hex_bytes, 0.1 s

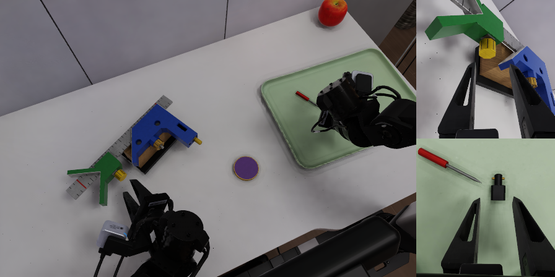R 312 632 353, 17 77 62, 97 -1 -25, 31. L -157 595 157, -58 27 77, 41 -72 55, 33. Camera 687, 0 91 41, 100 0 0

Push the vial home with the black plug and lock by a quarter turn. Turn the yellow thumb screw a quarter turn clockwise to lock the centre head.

800804803800800800A918008028257EA81580CA8E
